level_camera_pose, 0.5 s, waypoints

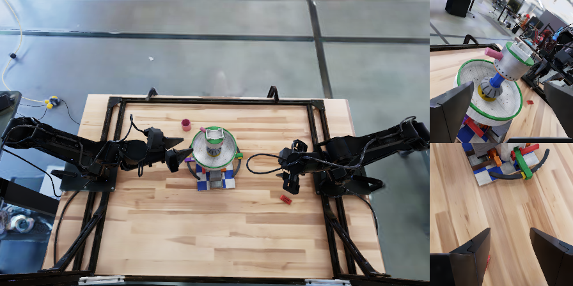R 239 864 300, -47 87 16, 32 0 95, 42. L -95 790 359, 88 24 41, 48 -53 -70, 79. Camera 1024, 1 91 42, 100 -1 0
R560716325453587516532500595042 L476698340588524541548447430079

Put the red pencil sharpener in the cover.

R577746304459587528557500582042 L476698340588524541548447430080
